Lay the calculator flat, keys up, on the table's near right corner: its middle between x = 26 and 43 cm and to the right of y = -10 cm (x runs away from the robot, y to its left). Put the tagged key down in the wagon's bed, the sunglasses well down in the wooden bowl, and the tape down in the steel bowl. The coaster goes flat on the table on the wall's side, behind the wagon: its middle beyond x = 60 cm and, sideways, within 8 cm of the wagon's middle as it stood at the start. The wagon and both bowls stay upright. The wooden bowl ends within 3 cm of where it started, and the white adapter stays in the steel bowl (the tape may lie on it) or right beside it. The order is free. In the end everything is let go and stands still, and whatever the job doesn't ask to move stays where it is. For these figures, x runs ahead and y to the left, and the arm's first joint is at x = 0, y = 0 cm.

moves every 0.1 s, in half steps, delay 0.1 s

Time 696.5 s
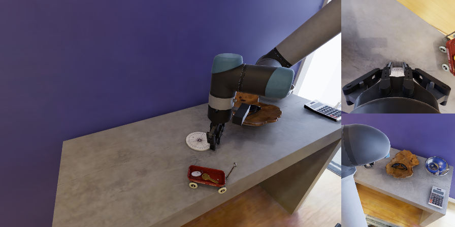C531 R540607365500600500443500418032

R419500559
R419498559
R419498559
R419498559
R422498557
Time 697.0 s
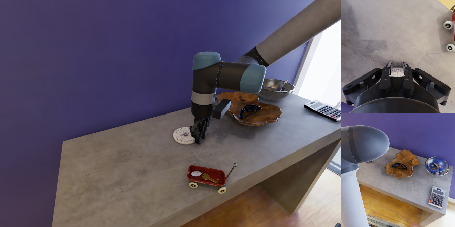C531 R527607373500600500443500418032

R425500555
R435500547
R445500541
R461498529
R474498520
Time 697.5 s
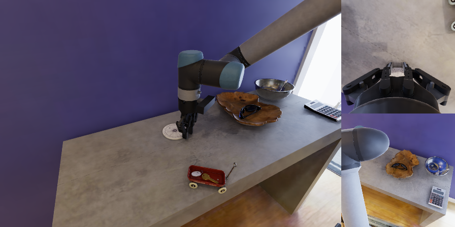C531 R517607381500600500443500418032

R486498512
R493498508
R496500505
R498500504
hold
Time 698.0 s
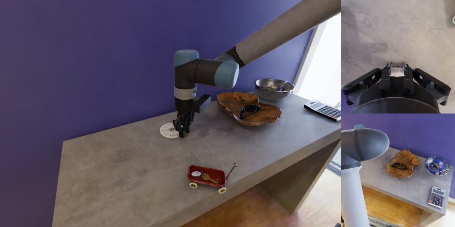C531 R515607382500600500443500418032

hold
hold
hold
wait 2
R507476496500500500510
R512452493500500500510
